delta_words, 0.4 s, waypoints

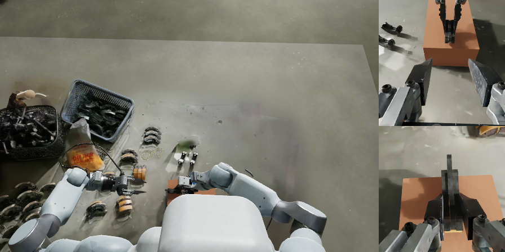R -73 1358 344, -66 75 -1, -1 1 100, 19. L -212 1297 345, 88 48 3, 3 0 -100, 42. Camera 1442, -1 89 45, 100 1 0

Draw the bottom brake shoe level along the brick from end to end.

R left 20 up 8 away 2 tipaway 1 ccw 1 tipright 10 close 19 L open 1
